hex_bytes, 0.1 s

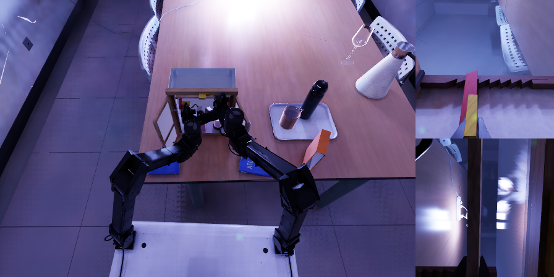R 18 679 600, -33 0 95, 1 -100 0, 7. L -109 758 610, -24 0 97, -1 100 -1, 7. Camera 962, -2 86 51, 100 2 0

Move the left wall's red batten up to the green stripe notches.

800800800800800800FFF7ED7F98097FE7CD7FAFFF
